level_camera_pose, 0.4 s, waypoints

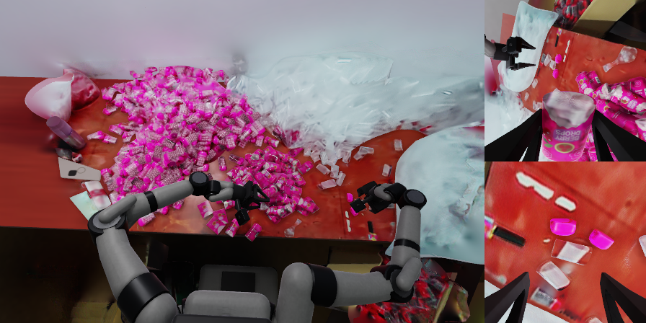R 498 1016 316, 0 100 0, -46 0 89, 64. L 70 893 279, 85 50 -14, -52 82 -25, 42. Camera 1138, -1 90 44, 100 1 0
R624754329500600500454500589064 L517723320585550486448582475042

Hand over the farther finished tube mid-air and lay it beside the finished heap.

L521718318591541492461576449031
